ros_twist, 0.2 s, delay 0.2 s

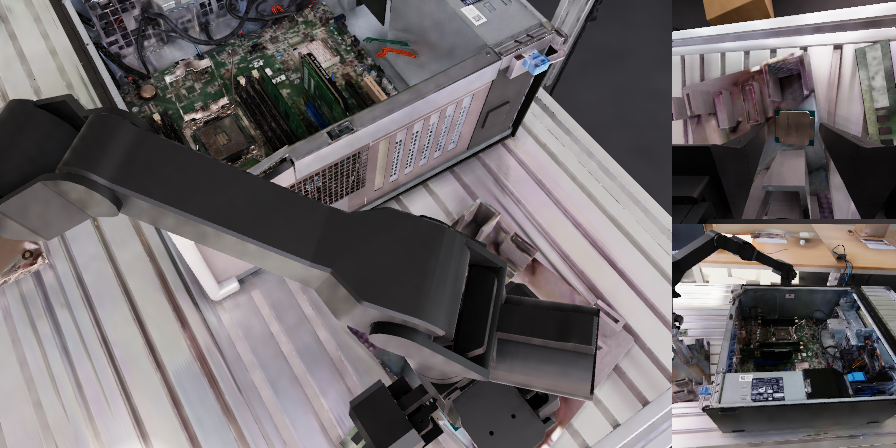R 539 -208 31, 31 -14 -94, -85 -49 -21, 59. Camera 411 -284 554, 3 45 -89, 100 -7 0

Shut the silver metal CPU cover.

twist: {linear: {x: -0.065, y: -0.047, z: 0.182}, angular: {x: -0.05, y: -0.04, z: 0.18}}
gripper: {position: 0.060}
